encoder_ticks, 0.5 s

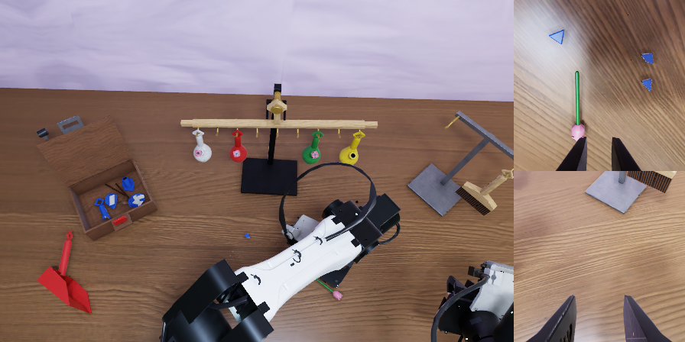R joints -19 26 29 -41 -4 -4, 206 -306 187, 76 -18 -62, -23 -97 0, 29. L joints -54 126 103 -63 0 -106, 263 -102 87, 4 -6 -100, 80 -60 7, 18. Camera 66 59 849, 47 -1 -88, 1 -100 2
1828,2339,2374,1578,1997,2007,29,1431,3483,3217,1328,2052,840,18

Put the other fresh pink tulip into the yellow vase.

1832,2327,2370,1561,1984,2000,30,1423,3494,3197,1306,2055,838,18
